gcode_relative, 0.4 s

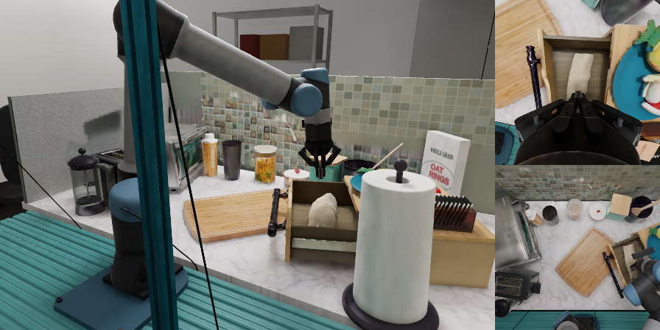R 450 -295 197, 4 -11 -99, 36 -92 12, 1. Camera -510 -578 527, 83 46 -30, 49 -87 0

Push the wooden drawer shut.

G91 G1 X-19.3 Y42.4 Z-19.5 A-1.4 B-0.3 C0.0 S0.0
